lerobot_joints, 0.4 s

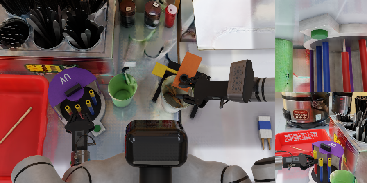R joints 17 38 -119 -120 -33 -37 101, 260 -86 293, 18 81 -55, 98 -22 0, 25. L joints 43 -108 154 88 -53 56 -141, 254 217 122, 98 9 -18, -9 100 1, 11. Camera -62 38 1220, 33 0 -95, -1 -100 0
{"right_j1.pos": 17.0, "right_j2.pos": 38.0, "right_j3.pos": -119.0, "right_j4.pos": -119.8, "right_j5.pos": -32.6, "right_j6.pos": -36.6, "right_j7.pos": 101.5, "right_grip.pos": 38, "left_j1.pos": 43.3, "left_j2.pos": -108.4, "left_j3.pos": 154.1, "left_j4.pos": 88.4, "left_j5.pos": -53.1, "left_j6.pos": 56.0, "left_j7.pos": -140.5, "left_grip.pos": 17}

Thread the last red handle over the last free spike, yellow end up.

{"right_j1.pos": 17.0, "right_j2.pos": 38.0, "right_j3.pos": -119.0, "right_j4.pos": -119.8, "right_j5.pos": -32.6, "right_j6.pos": -36.6, "right_j7.pos": 101.5, "right_grip.pos": 40, "left_j1.pos": 42.1, "left_j2.pos": -109.4, "left_j3.pos": 154.0, "left_j4.pos": 85.1, "left_j5.pos": -52.9, "left_j6.pos": 57.3, "left_j7.pos": -142.2, "left_grip.pos": 0}
